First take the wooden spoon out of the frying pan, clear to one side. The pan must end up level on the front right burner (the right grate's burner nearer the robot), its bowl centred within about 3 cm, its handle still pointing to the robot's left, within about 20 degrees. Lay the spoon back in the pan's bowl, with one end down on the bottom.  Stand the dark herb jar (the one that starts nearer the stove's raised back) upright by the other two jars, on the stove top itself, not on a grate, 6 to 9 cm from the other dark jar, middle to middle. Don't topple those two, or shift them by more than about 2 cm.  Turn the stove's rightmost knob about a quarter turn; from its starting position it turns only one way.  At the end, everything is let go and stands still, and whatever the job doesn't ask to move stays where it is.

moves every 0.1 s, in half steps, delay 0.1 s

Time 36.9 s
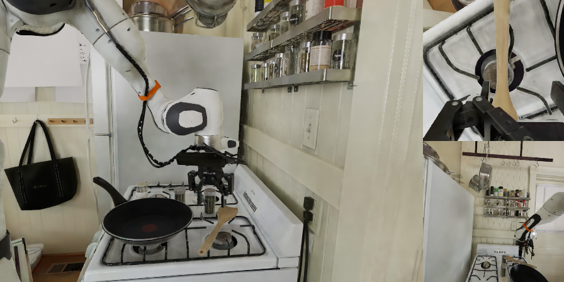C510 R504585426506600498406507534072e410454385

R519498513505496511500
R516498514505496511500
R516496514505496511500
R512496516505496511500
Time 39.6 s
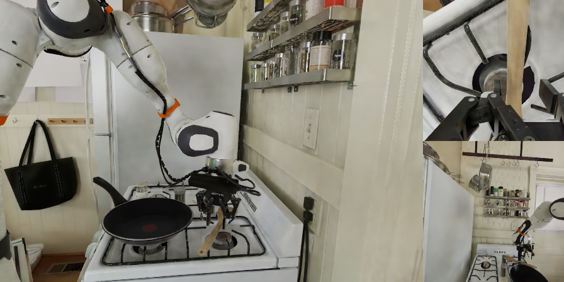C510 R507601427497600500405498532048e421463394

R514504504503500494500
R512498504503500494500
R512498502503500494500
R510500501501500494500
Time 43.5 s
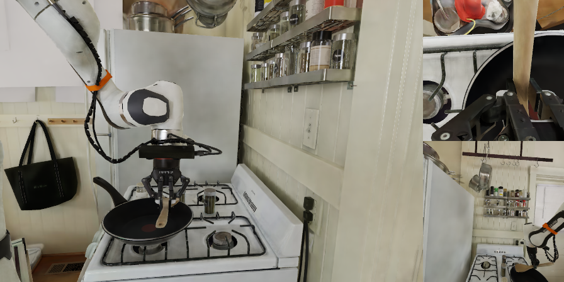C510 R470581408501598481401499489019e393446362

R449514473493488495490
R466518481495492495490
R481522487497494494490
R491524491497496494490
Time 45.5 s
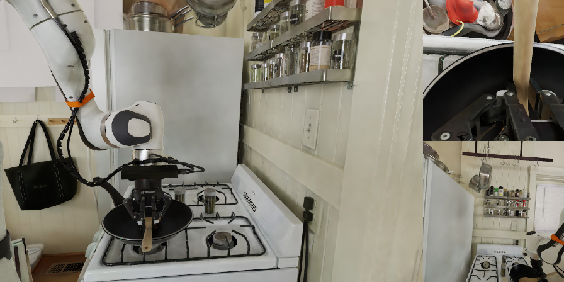C510 R460594403505597477402500478019e394446364

hold
hold
R502500498500500500521
R502500498500498500521
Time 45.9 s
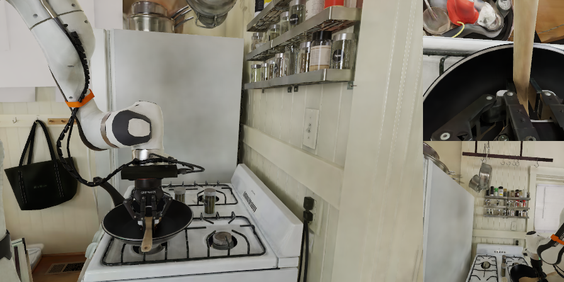C510 R461594403505597476402500479019e394446364

R502500498500498500521
R500500502500498500513
R499498504
R499498504
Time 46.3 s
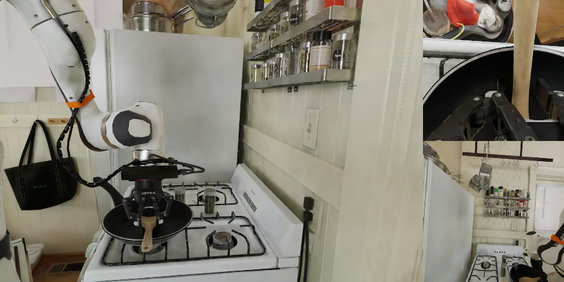C510 R461594402505597476402500479040e395447365

R501498504
hold
hold
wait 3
R512472530502496502536
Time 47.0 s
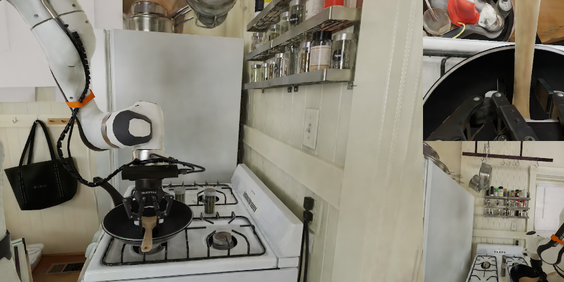C510 R461594403506597476402500479040e394447365

R524442560504492503536
R538440580505488505534
R541448584507486507525
R542464582507484509515
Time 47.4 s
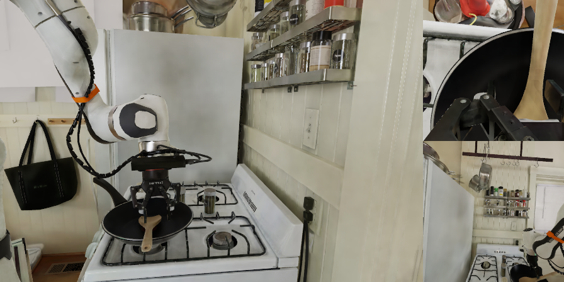C510 R466588411508598479404502474065e394447366

R525484552503490510507
R529498552501490510500
R533504559501488510500
R541502572503486510500
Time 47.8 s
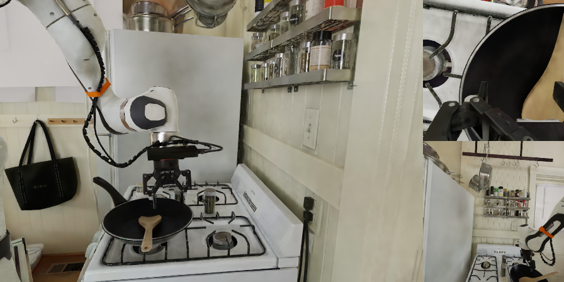C510 R472584421508598484406502467076e396447369

R531504557503490510500
R535504559503488510500
R538504564503486510500
R545502574505484511500
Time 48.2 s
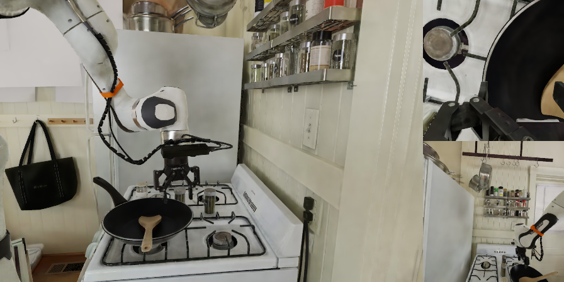C510 R478584430507599487408502460076e400449376

R533502557503490510500
R535504559503490510500
R538504564505488511500
R545502574507486511500
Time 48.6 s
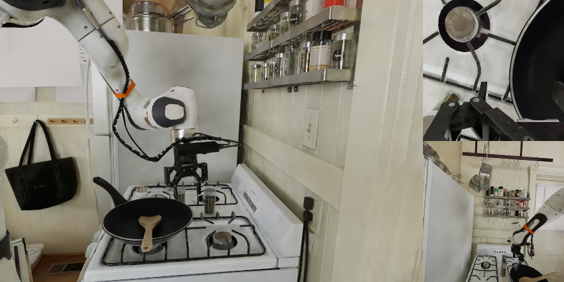C510 R484583440507599490411502454076e404452383

R533502555505490511500
R537504557505488511500
R540504562505486511500
R543504568506486513500
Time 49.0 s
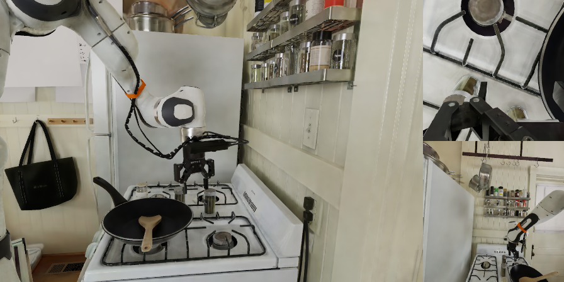C510 R490583449506600494415502448076e408455389

R535504555505490511500
R532506551505490511500
R527506544505492511500
R523504541505492511500
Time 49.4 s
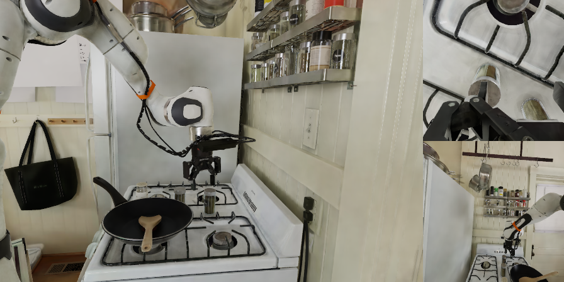C510 R496583458505600497418502443076e412459394

R519502537505494511500
R516504530503494510500
R511504526503496510500
R509504521503496510500
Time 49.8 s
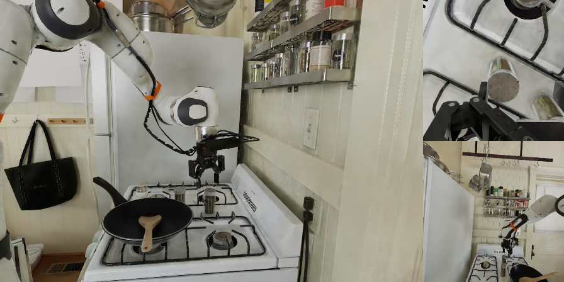C510 R500582463505600498420503439076e415462397

R507504521503496510500
R506502519503498510500
R506502519505498511500
R502502514503498510500
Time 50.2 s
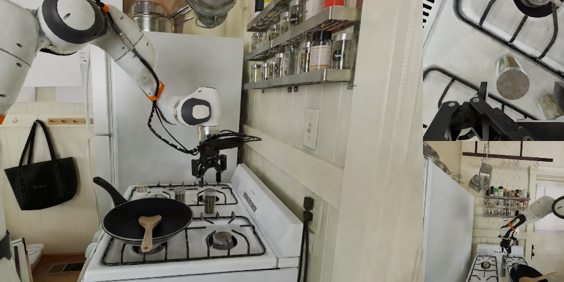C510 R502582465504600499422502438076e416463398

R499504508503498510500
R495504505503500508500
R494504503503500508500
R492502503503500508500
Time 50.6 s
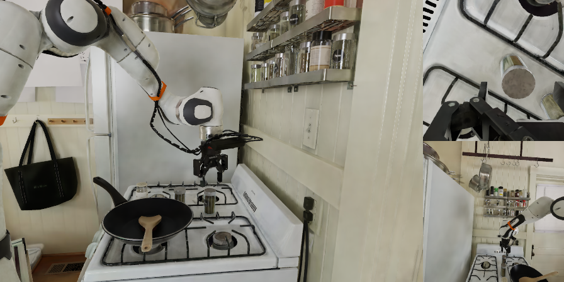C510 R503583466503600499422502437076e417464399

R492502503503500508500
R494502501501500508500
hold
hold
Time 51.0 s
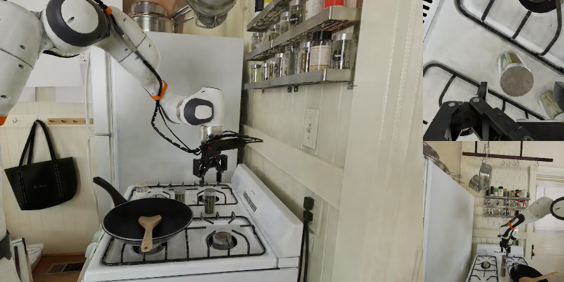C510 R502583467501600500422501437076e418464399

hold
hold
hold
hold
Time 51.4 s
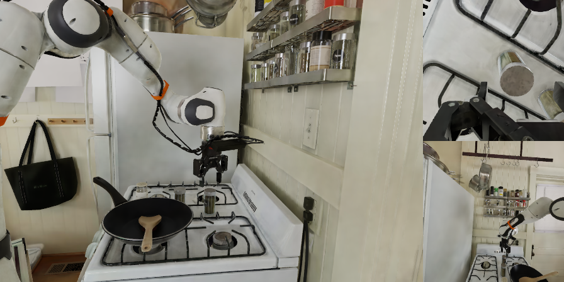C510 R502583467499600500422499437076e419465399

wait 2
R500528500
R500556500
R500574502
R501582504
R505570507
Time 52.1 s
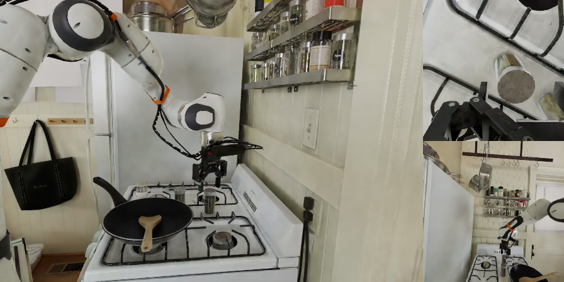C510 R501589467498600498422497437076e420467401

R505556507505500495500
R507532507505500495500
R507514505505500495500
R506502503505500495500
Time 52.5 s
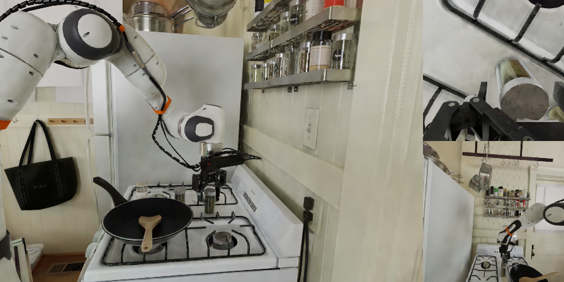C510 R501598467498600498422497437076e422471404

R506498503505500495500
R504498503504500497500
R504498503
R502500502504500497460
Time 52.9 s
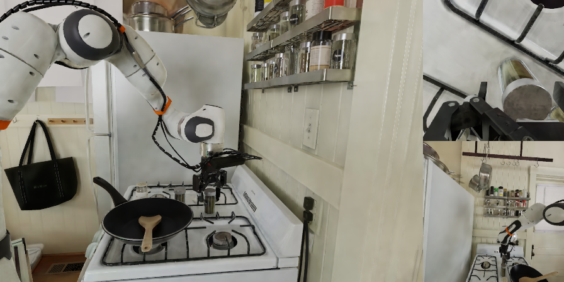C510 R501598467498600499422498437076e422471404

R498500500502500498460
R494500497500500498460
R495500495500500500460
R495498495500500500460
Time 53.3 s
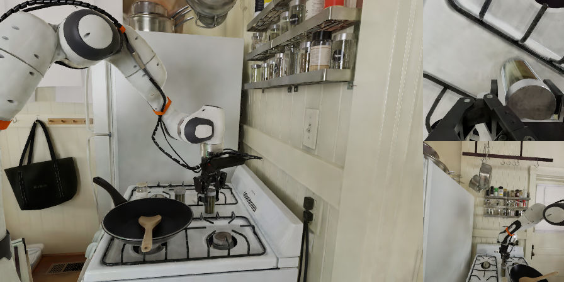C510 R502598468500600500422500437050e423471404

R496496497500500500460
R496496497500500500460
R498496498500500500460
R498496500
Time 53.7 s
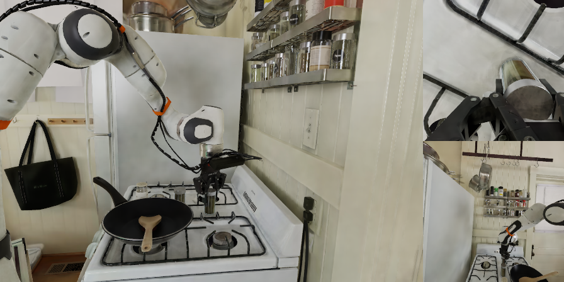C510 R501598467500600500422500437044e422471404

R500496500
R502496500
hold
R502480500
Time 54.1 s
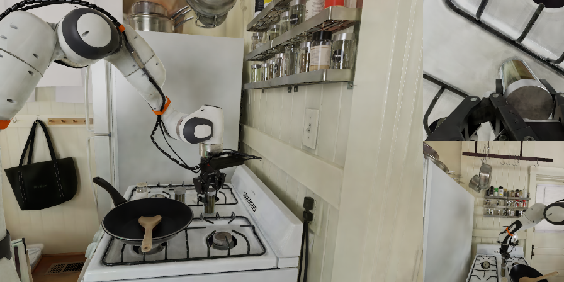C510 R501598467500600500422500437044e422470403

R500462500
R500430500
R499404496
R493376491
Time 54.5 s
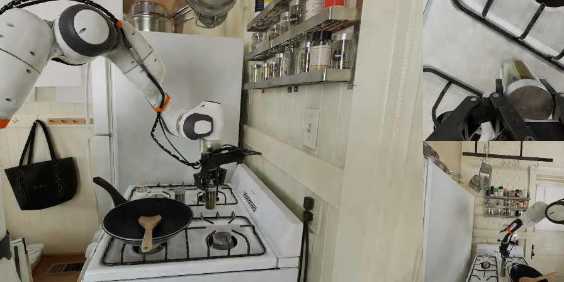C510 R502593469501600502422502437044e421468402

R493356489
R468382486494500501490
R443416486492502501490
R421452486492502501490
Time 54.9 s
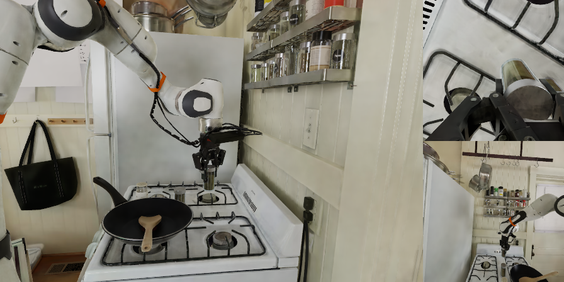C510 R500574469500600504423503436044e415461395

R401478487490504501490
R395488484490504501490
R395486484492504499490
R425488484494504497490
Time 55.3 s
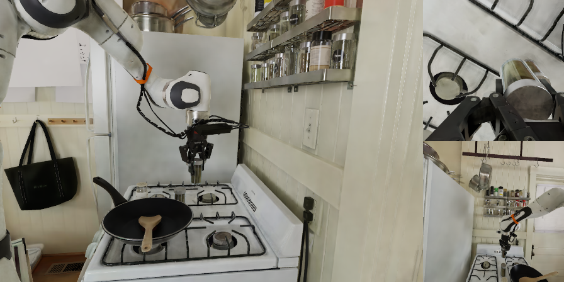C510 R486569469498600503423500436044e408456391

R429484485495506495490
R427484484497506496490
R419484487497506496490
R437486492497506494490
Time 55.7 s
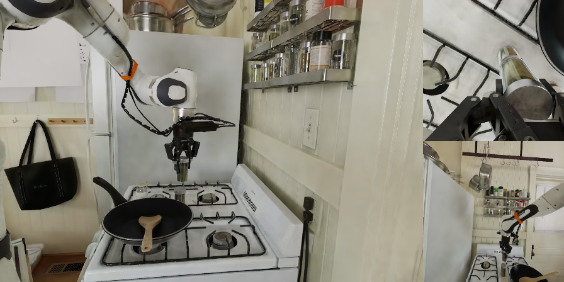C510 R474568468497600502423499436044e403452386

R433486491497504494490
R428486493497504494490
R418486491497506494490
R438488494497506494490
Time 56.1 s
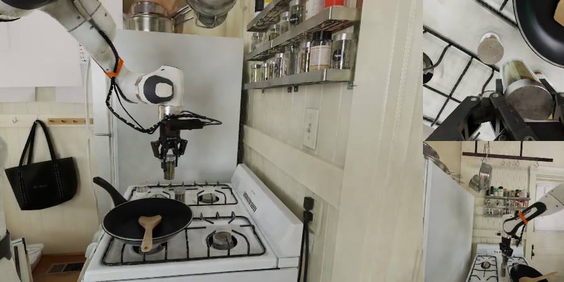C510 R462566468497600501423499436044e397450381

R458518495499506494490
R478550495499506494490
R495580495499506496490
R502596498497504496490
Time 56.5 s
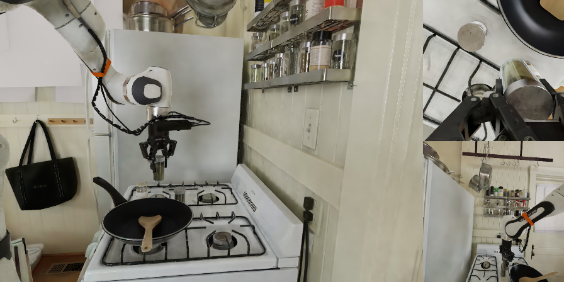C510 R453569467498600502423500436044e394448378

R508574503497504496490
R509576509496504497490
R511574511
R510564513
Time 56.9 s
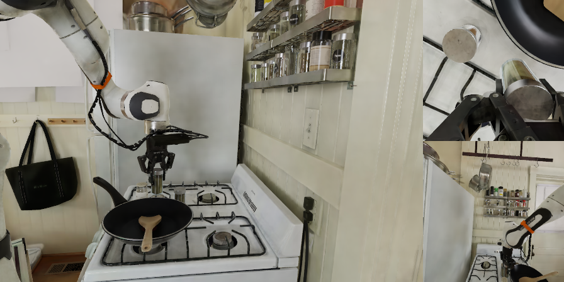C510 R452580465498600501423499436044e397450382

R510562513
R510556513
R510550513
R508546513
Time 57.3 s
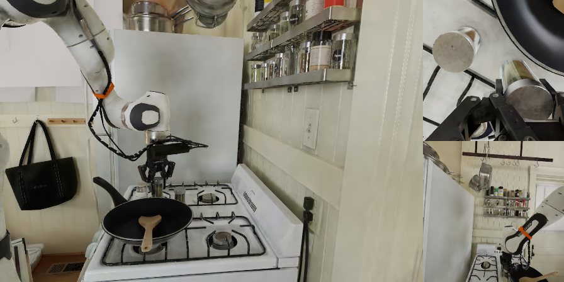C510 R453588465499600501423499436044e399452387

R508538513
R508532513
R508528513
R508528513
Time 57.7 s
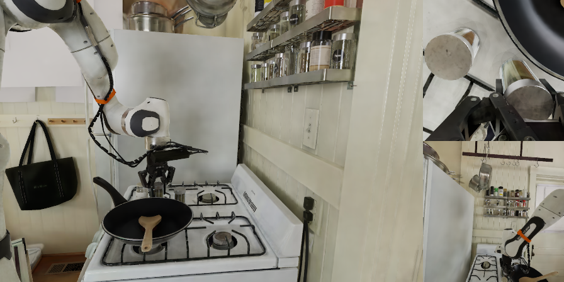C510 R453593465499600500423499436044e401453390

R508528513
R508528513
R506522513
R506518513
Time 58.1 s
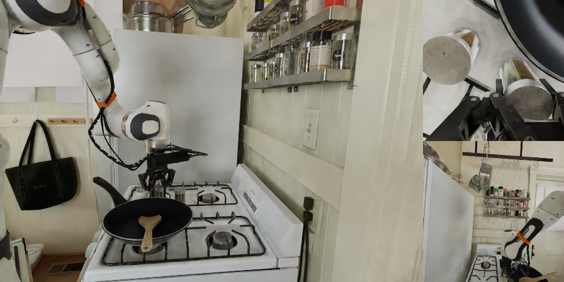C510 R453596465499600500423500436044e402454391

R506512513
R508510513
R508508513
R508508513
R509508511
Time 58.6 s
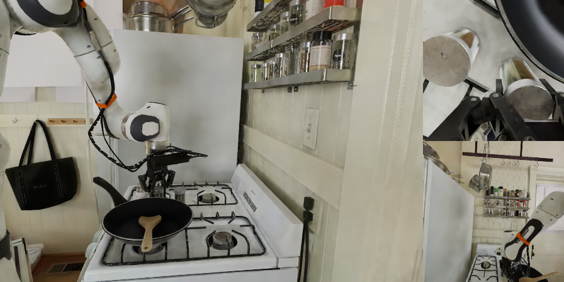C510 R453597465499600500423500436044e402455392

R507506511
R507504509
R503502506
hold
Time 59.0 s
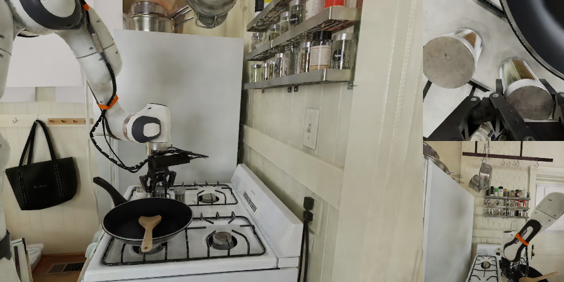C510 R454598467499600500422500437044e403455393

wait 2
R498498498
R498498498
R498498498
R498498498
R498498498
R498498498
R498498498
R498498498
R498498498
R498498498
R498498498
R498498498
R499498496500500500517
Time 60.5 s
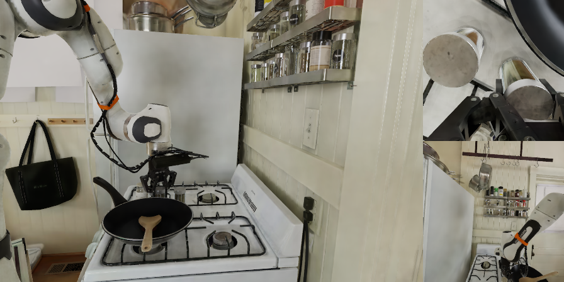C510 R454598467499600500422500437044e403456394

R499498496500500500517
R501498496500500500517
R499498496500500500512
R499498496
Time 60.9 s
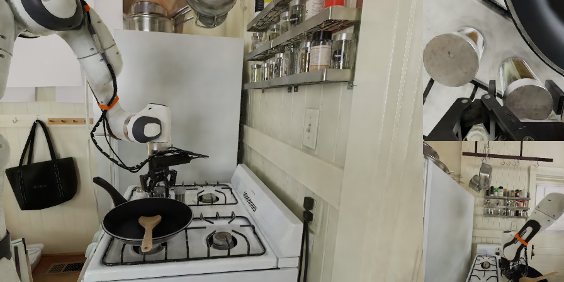C510 R454598467500600500422500437060e403456394

R499500496
R499500496
R499500496
R499500496
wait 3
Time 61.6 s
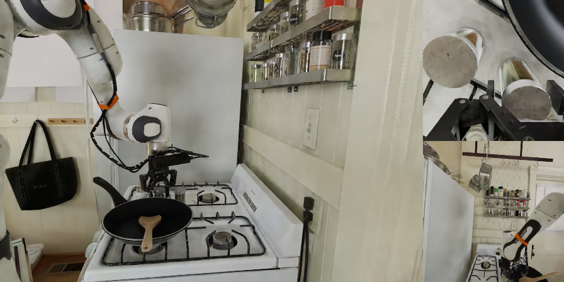C510 R454598467499600500422500437061e403456394

R500456500498496498500
R500410500499494496500
R495376495496480485500
R491360491493470477500
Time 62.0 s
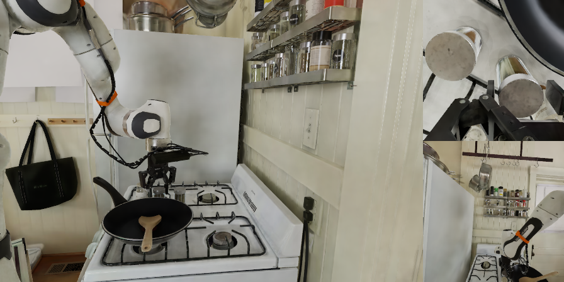C510 R453595467499600500422499437061e402454392

R469388474490464472472
R447424457490466470472
R442460452491470475475
R435488445491472477485
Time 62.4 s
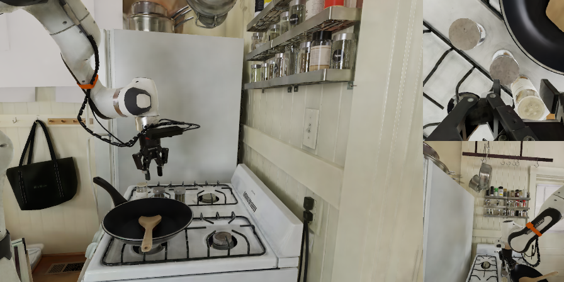C510 R449575464512599496435505424044e393448378

R431500444491470477494
R438506449493472477500
R434506451495470475500
R431506455497470475500
